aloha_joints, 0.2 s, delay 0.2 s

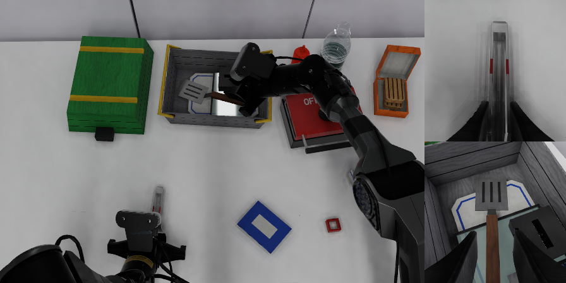R joints 17 142 -116 48 45 -78, 537 -23 90, 31 67 -67, 91 -41 2, 29. L joints -57 109 -20 -56 -41 6, 247 141 14, 69 -6 -72, -9 -100 -1, 16. Camera 17 24 924, 43 0 -90, 0 -100 0
[-1.001, 1.901, -0.341, -0.982, -0.715, 0.098, 0.16, 0.301, 2.477, -2.016, 0.838, 0.789, -1.357, 0.29]

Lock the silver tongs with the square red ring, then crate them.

[-1.001, 1.901, -0.341, -0.982, -0.715, 0.098, 0.00, 0.292, 2.232, -1.626, 0.949, 0.697, -1.360, 0.30]
